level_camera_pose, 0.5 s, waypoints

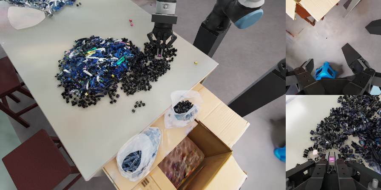R 76 526 482, -7 87 -50, -99 1 15, 10. L 566 268 283, 1 100 1, 3 -1 100, 85. Camera 552, 0 89 45, 100 0 0
R519631370493587450401501515010 L641567321501600501503499600085

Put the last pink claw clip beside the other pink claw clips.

R517622374493586450401500515000
